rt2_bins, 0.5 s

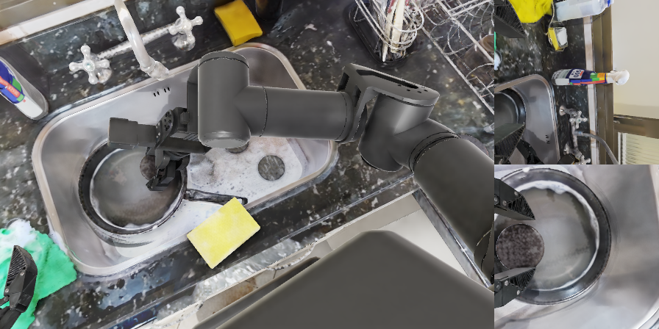R 473 100 98, 21 47 -86, 93 -35 3, 68. L 371 337 314, 92 -25 -29, -26 -97 1, 108. Camera 146 24 821, 31 -15 -94, -45 -89 0

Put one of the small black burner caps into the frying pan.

0 136 183 117 162 119 110 125 128 128 128 128 128 128 0
